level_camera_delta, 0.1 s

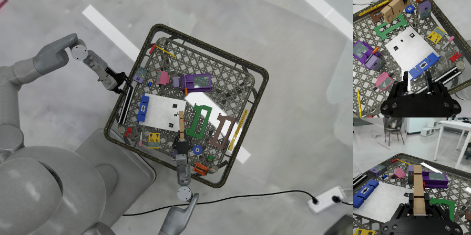R 23 1330 64, -4 15 99, 100 -8 5, 18. L -210 1266 248, 59 66 -46, -72 19 -66, 32. Camera 1491, 0 99 10, 100 0 0

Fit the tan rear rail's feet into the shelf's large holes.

R485488519503495496482 L514494499504507500499
